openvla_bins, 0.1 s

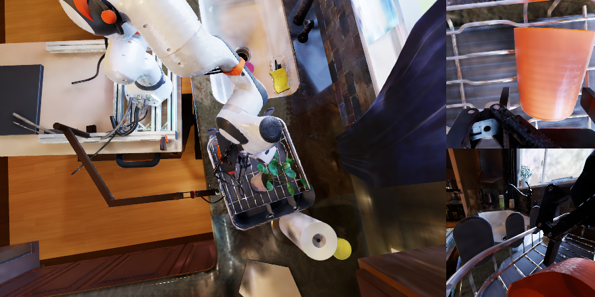R 51 15 891, -21 19 96, -23 -96 14, 80. Camera 965, -1 -14 -99

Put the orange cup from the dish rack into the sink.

128 128 128 128 128 128 232
